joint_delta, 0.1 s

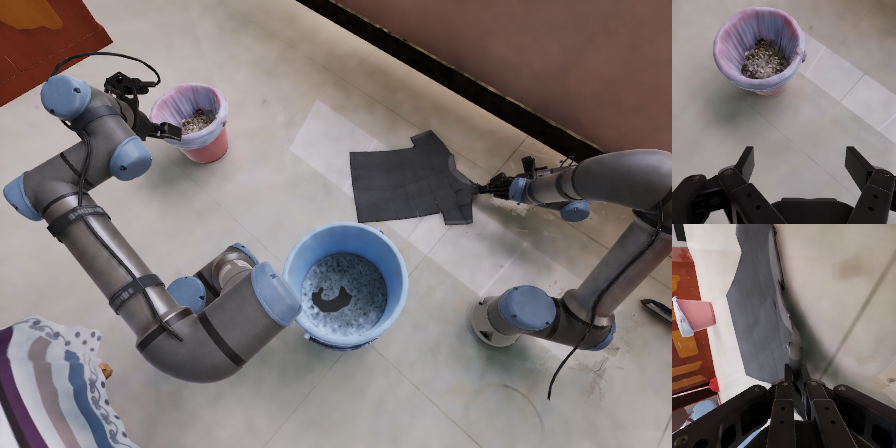R joints -104 -117 -127 -33 147 -3, 458 -468 57, 14 83 -54, -18 -51 -84, 10. L joints -46 -54 -111 -85 71 40, 374 507 426, 46 -1 -89, -1 -100 1, 88. Camera -203 29 1126, 43 2 -90, 3 -100 -1

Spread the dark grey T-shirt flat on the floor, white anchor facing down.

R498491508499500497523
